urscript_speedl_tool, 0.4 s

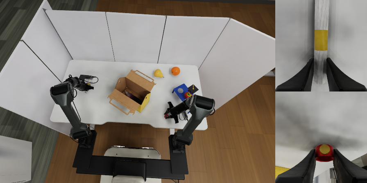R 228 1050 329, -51 85 -12, 24 0 -97, 29. L -419 1049 559, 3 96 26, 99 0 -11, 19. Camera 1067, 1 89 46, 100 -1 0

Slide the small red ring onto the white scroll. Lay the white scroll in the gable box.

speedl(in_tool([-0.052, -0.009, -0.070, 0.02, 0.03, -0.15]), a=5) # right
rq_move(211) # right
speedl(in_tool([0.015, 0.026, -0.082, -0.01, 0.03, 0.12]), a=5) # left
rq_move(235) # left
